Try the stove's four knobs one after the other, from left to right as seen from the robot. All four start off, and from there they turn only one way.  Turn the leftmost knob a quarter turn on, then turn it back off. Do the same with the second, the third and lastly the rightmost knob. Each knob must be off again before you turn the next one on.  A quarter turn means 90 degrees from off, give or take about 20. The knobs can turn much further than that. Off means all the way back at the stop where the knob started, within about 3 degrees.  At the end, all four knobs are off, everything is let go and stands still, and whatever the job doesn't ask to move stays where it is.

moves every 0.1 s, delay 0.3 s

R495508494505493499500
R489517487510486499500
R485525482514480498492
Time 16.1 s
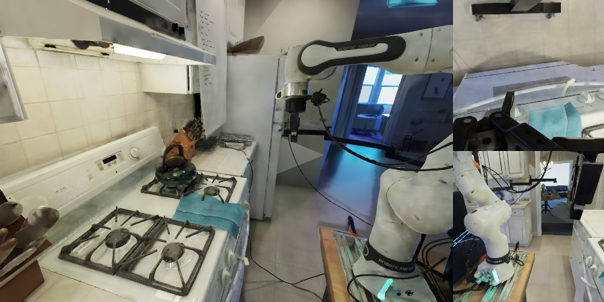C521 R569564432503597476463479409087e655501369

R484529478517478498492
R485529476518477499491
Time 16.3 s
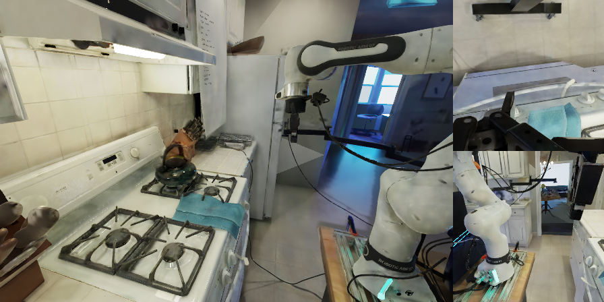C521 R567565432505598479467481407087e655501369

R487529477518476499500
R488528477517476500493
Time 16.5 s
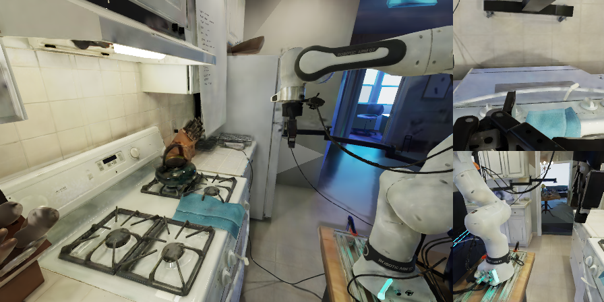C521 R564570428509599487477489403078e656501368

R488529478517476500500
R487529478517475500493
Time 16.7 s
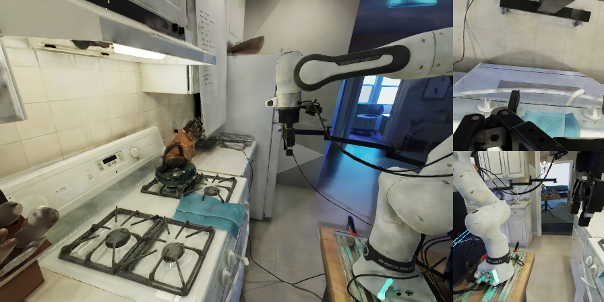C521 R561575425511599497488498401076e657501367

R487530478517475499500
R486530478517475499493
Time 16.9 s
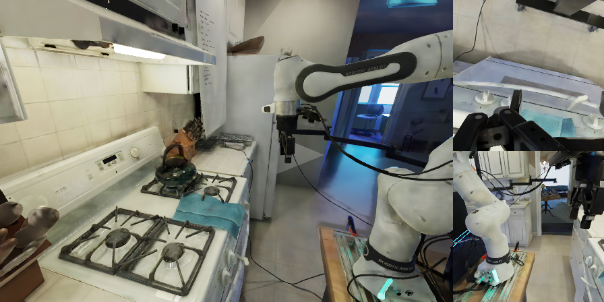C521 R558579421512599506500506400071e658501366

R486530478517475499500
R486529478517476500493
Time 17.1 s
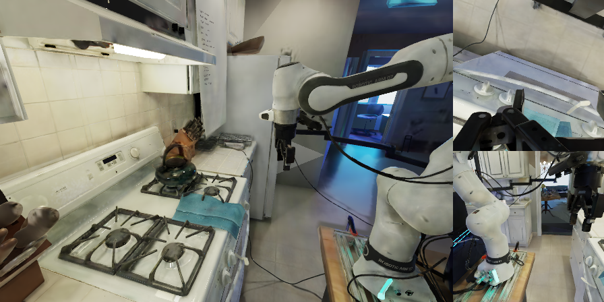C521 R555584417512598516512514402068e659502366

R486529478517476500500
R486529478517476500493
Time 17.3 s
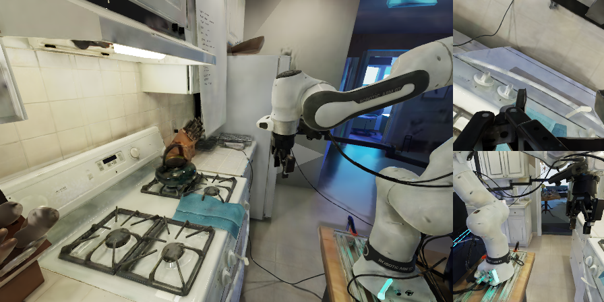C521 R553589414511596525524522406063e659502365

R485529478517477500500
R484530477517478499494
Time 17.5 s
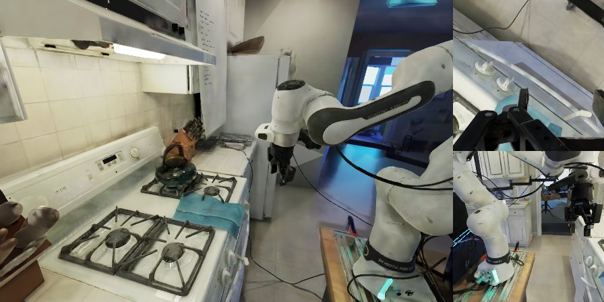C521 R550594410508594534536529412059e659502365

R483531477517478499500
R482532477517478499492
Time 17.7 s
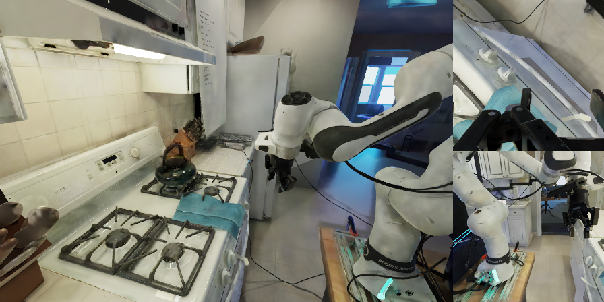C521 R547600406502589545550538422057e659502364

R481532477517478499500
R482532477516478499493
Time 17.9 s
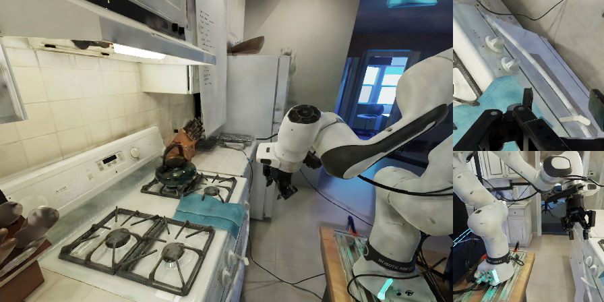C521 R545604402497585553559544432053e657501363

R482532477516478499500
R482532477515478498493
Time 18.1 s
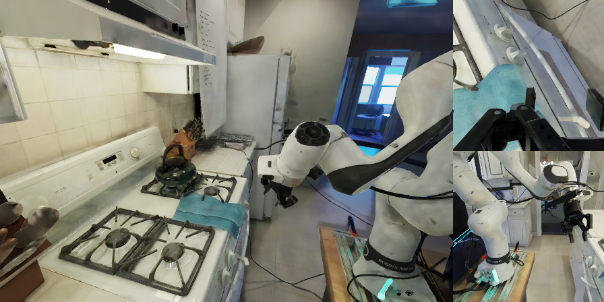C521 R543608400493581558565548441049e654501363

R481532477515478498500
R481532478515478498495
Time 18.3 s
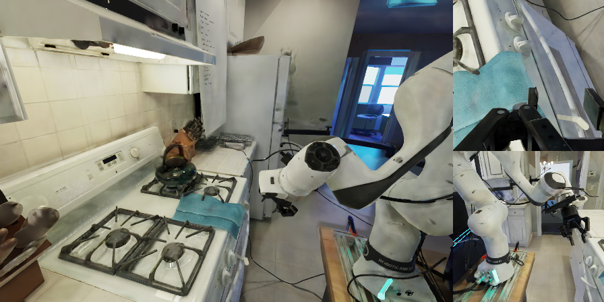C521 R541613396486576564572552454045e650500362

R481532479515478498500
R482533479514479498500
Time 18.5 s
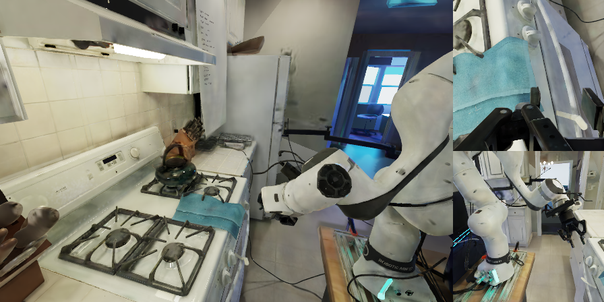C521 R538617392479570568577554468041e645499361

R483532480514479498500
R483530481515480499500
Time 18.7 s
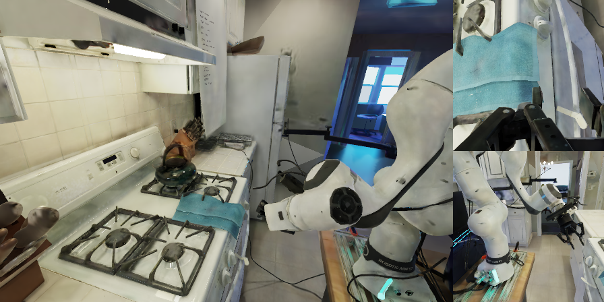C521 R535623388469563571582556486039e638499361

R482529481515480499500
R481528481515479499500
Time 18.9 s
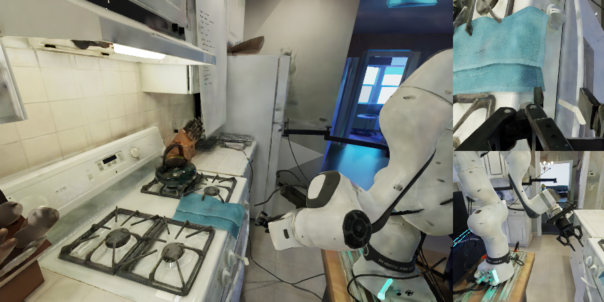C521 R534626385463559572583555497039e633499361

R480528480515479499500
R480527479515479499500
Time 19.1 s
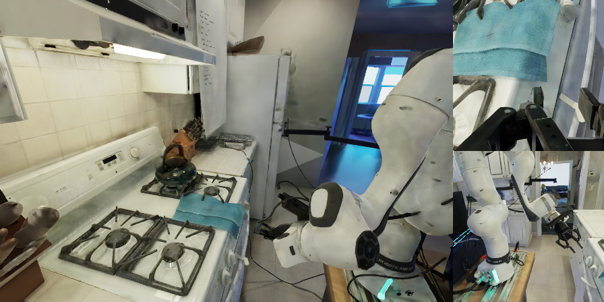C521 R533631383456554572583554511039e626499362

R481527477515479499500
R482526477515479499500
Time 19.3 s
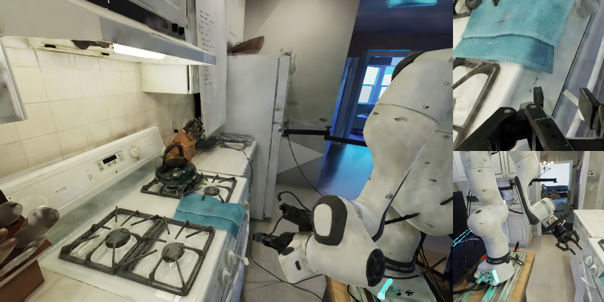C521 R531634381448548570582551525039e618500363

R483526477515478499500
R484525478515478499500
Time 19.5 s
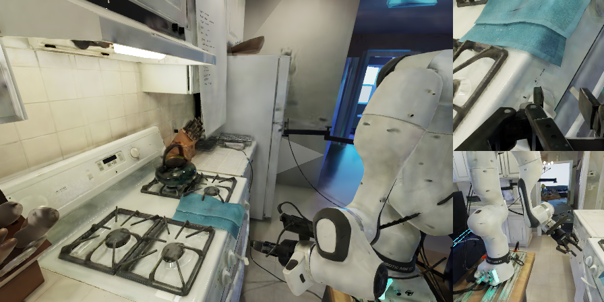C521 R529638379441543568579547539039e610502364

R486524480515478499500
R487523483515478499500
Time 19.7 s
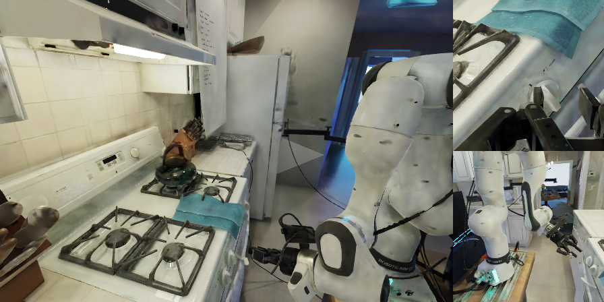C521 R526642375432537563573542555039e601506365

R489522485516478498500
R491519486517478498500
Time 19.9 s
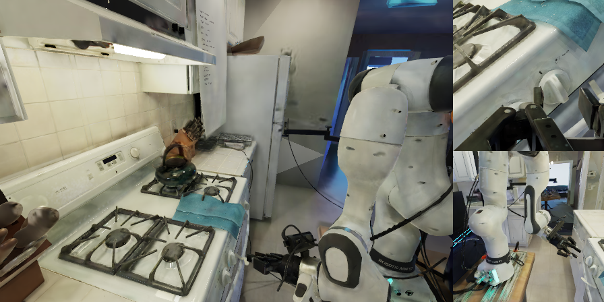C521 R525645372426534558568538563039e596508366

R492516488516479499500
R494511491513484499500
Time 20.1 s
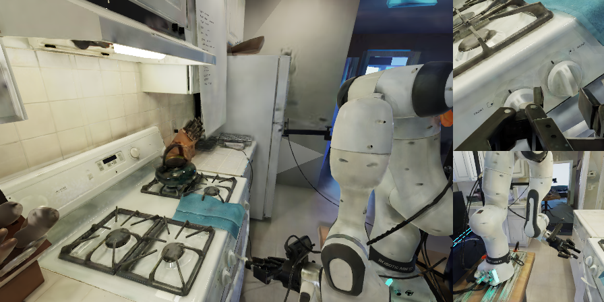C521 R523648370420531552560533573039e590512366

R496508492512486499500
R496505492512486500500
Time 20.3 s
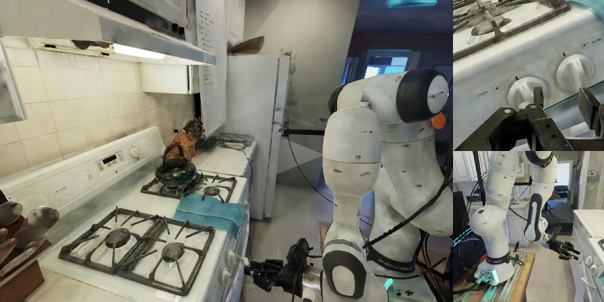C521 R522651368415528545552526582039e585515366

R496504492512485500500
R497503495509489500500
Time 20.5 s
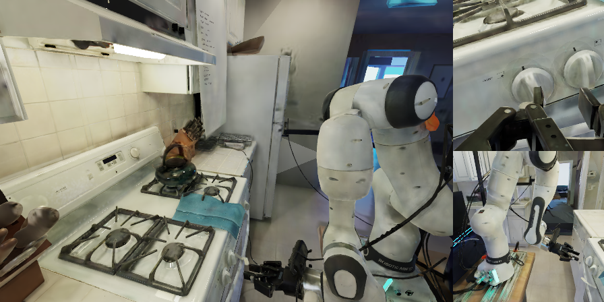C521 R522653367413527541546521586039e582518366

R498503495510487500500
R497503494511485500500
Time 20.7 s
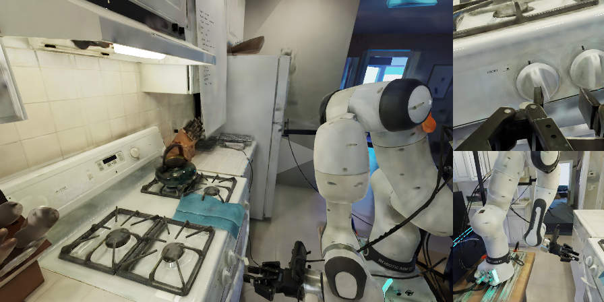C521 R521654366410525536540516590039e580519366

R497503494511485500500e497504490
R499501497508490500500e499503490
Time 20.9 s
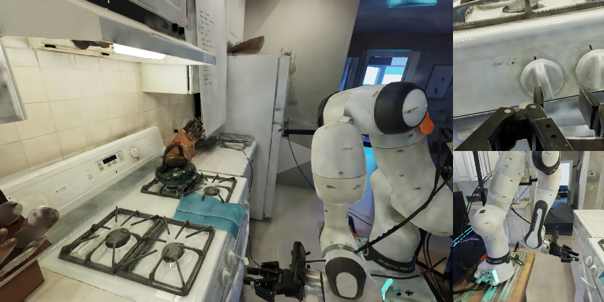C521 R520655365408524532535512593039e579520366

R500498497505494501500
R500496496503496501500
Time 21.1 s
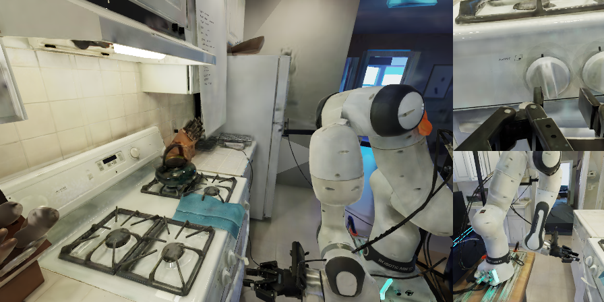C521 R520656365406524526528507596039e578521365

R500496497502497501500
R500496498
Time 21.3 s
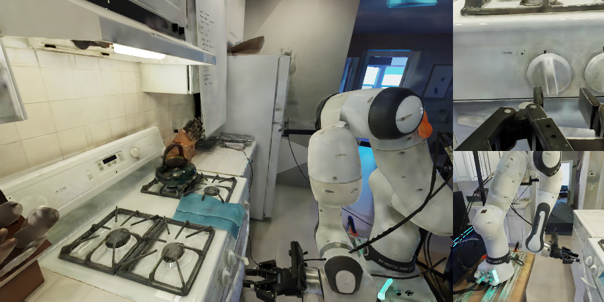C521 R520657365406524524526504597039e578522364

R500496499
R500496500
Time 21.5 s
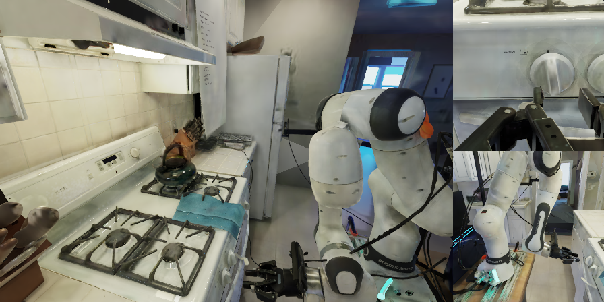C521 R520657364406523523525503597039e578522364

R500497500
R500497500
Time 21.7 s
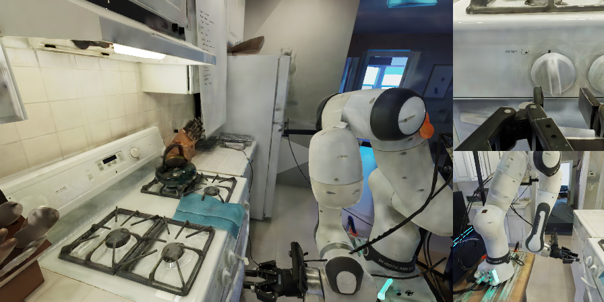C521 R520657364405523523524503597039e578522363

R500497500
R500498499
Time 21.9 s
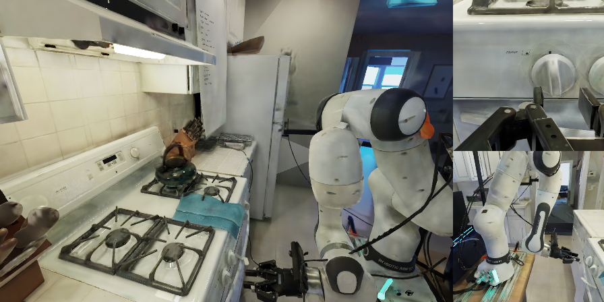C521 R520656364405522522523502597039e578522363

R500498500
R500498500
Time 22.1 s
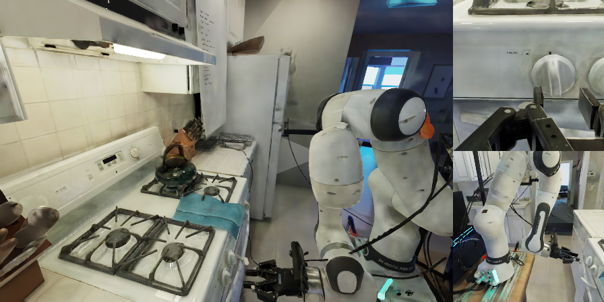C521 R520656364405522522523502597039e578522363

R500498500
hold
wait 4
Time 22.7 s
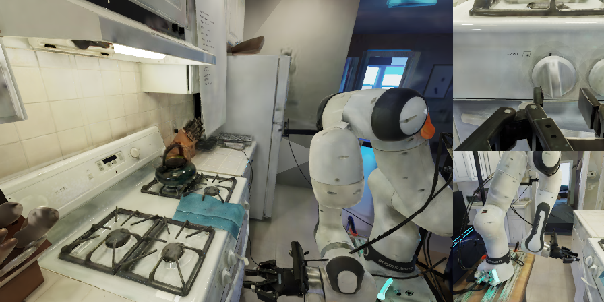C521 R520656364405522522523502597039e578522363

hold
R486506504503500499500
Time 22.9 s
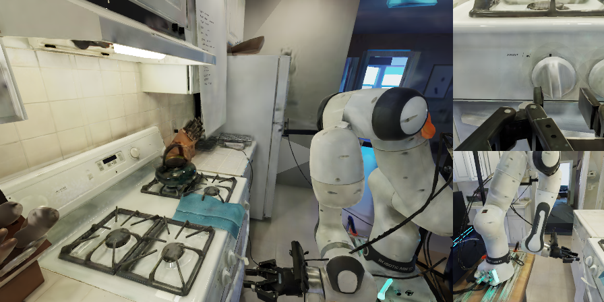C521 R520656364405522522523502597039e578521363

R473511509506499498500
R474512509505499498500
R471515509506499497500e490511495
R472518507508499496500e488513492
